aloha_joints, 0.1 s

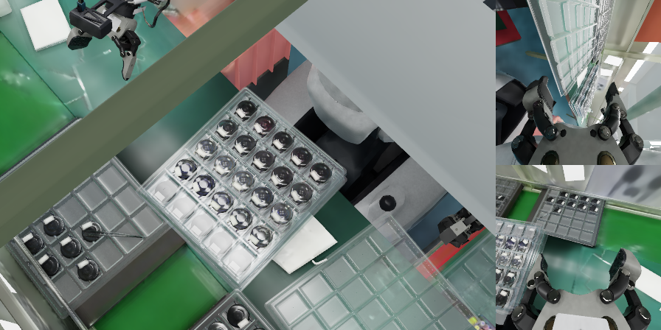R joints -108 -79 124 -134 -50 -29 61, 358 -337 207, 80 23 -55, 27 -96 -1, 121. L joints 156 -97 -119 -110 -19 -29 -41, 80 353 88, 90 -12 -42, 42 -6 91, 98. Camera 515 257 1150, -23 -25 -94, -73 68 0
[2.731, -1.692, -2.080, -1.912, -0.328, -0.510, -0.712, 0.81, -1.889, -1.373, 2.165, -2.345, -0.879, -0.502, 1.066, 1.00]

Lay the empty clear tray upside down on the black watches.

[2.620, -1.649, -2.076, -1.770, -0.325, -0.549, -0.712, 0.51, -1.889, -1.373, 2.165, -2.345, -0.879, -0.502, 1.066, 1.00]
